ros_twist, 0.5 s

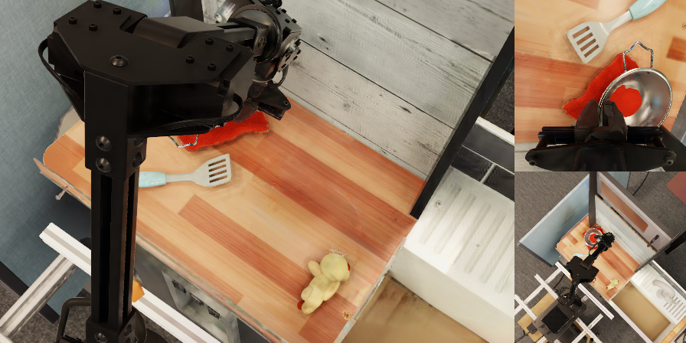R 307 119 35, -6 27 -96, -21 94 28, 7. Camera 0 -132 660, 36 26 -89, 59 -81 0

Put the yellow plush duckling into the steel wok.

twist: {linear: {x: 0.003, y: -0.005, z: 0.018}, angular: {x: 0.00, y: 0.00, z: 0.00}}
gripper: {position: 0.027}
